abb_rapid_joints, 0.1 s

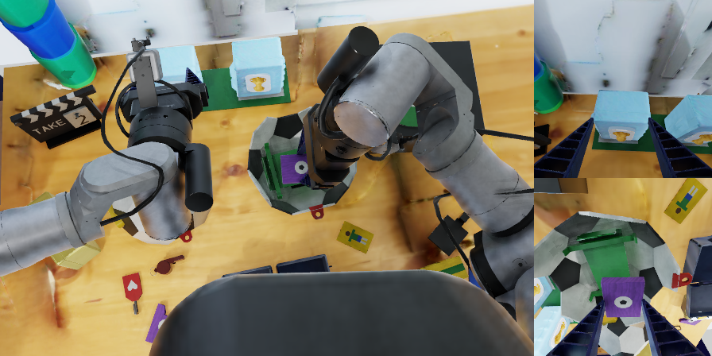R joints -47 -29 30 -99 -56 100 48, 359 -66 135, -1 19 -98, -100 -5 0, 47. L joints -46 44 -63 -106 -9 73 -2, 522 158 153, 87 8 -48, 11 -99 3, 70. Camera 139 2 888, 26 -1 -97, -4 -100 0
T_ROB_R: MoveAbsJ [-46.6,-29.3,29.7,-98.9,-55.8,99.9,48.5], vmax, fine, tool0;
T_ROB_R: g_MoveTo 47.3;
T_ROB_L: MoveAbsJ [-46.3,44.1,-63.4,-105.6,-8.9,73.2,-1.6], vmax, fine, tool0;
T_ROB_L: g_MoveTo 70.4;

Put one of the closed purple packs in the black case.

T_ROB_R: MoveAbsJ [-42.4,-35.5,32.7,-117.0,-60.3,101.1,58.9], vmax, fine, tool0;
T_ROB_R: g_MoveTo 3.3;
T_ROB_L: MoveAbsJ [-43.4,38.6,-59.6,-111.5,-8.0,85.6,-9.0], vmax, fine, tool0;
T_ROB_L: g_MoveTo 61.6;
